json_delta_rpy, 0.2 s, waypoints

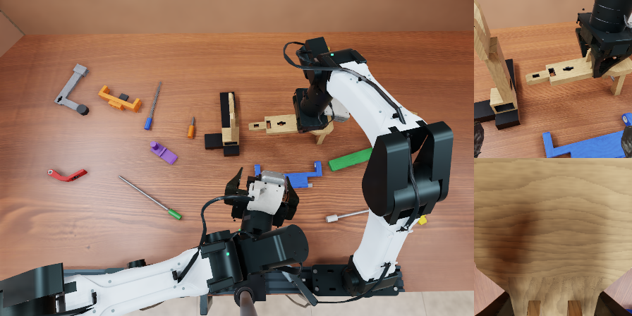R 392 -145 78, -1 7 -100, -100 -6 0, 48. L 213 -27 189, 91 -19 -38, -21 -98 -2, 94. Camera 62 30 787, 31 0 -95, -1 -100 0

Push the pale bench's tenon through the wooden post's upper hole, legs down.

{"right": {"position": {"x": -10.8, "y": 14.6, "z": 1.2}, "rotation": {"roll": 1.3, "pitch": 0.5, "yaw": -0.3}, "grip": 0.38}, "left": {"rotation": {"roll": 0.0, "pitch": 0.1, "yaw": -0.1}}}
